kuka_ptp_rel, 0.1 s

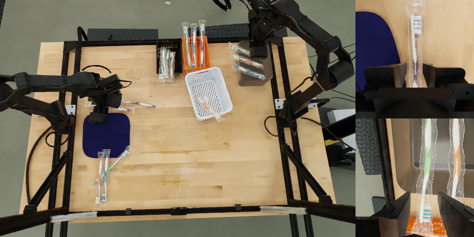R joints -61 91 76 -65 -1 120, 276 -300 146, 15 9 -98, -99 2 -15, 27. L joints 22 77 33 -46 0 32, 67 298 17, 0 0 -100, 99 -17 0, 26. Camera -270 3 1027, 26 -1 -96, -3 -100 0

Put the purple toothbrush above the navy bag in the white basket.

R: GRIP(26.2)
L: PTP_REL {A1 0.00, A2 -0.20, A3 0.17, A4 -0.22, A5 0.03, A6 -0.08}
L: GRIP(0.0)
